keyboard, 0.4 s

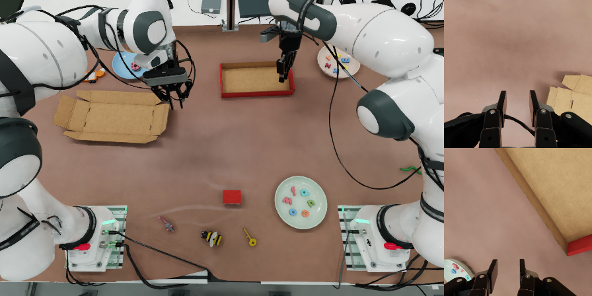R 227 772 559, -1 88 -48, 56 41 72, 31. L -176 716 410, 4 90 -42, -99 -2 -15, 30. Camera 938, -2 94 33, 100 2 0

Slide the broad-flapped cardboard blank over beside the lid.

R> a31 r7 s63 k15 q22 j17
